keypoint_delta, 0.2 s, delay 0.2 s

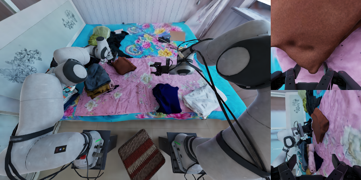R 142 568 547, -90 29 31, 27 96 -11, 89. L -310 688 771, -2 97 22, -27 21 -94, 63. Camera 715, -1 88 48, 100 2 0

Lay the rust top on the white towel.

R500500500499496500501504500 L535499490497499505501501495
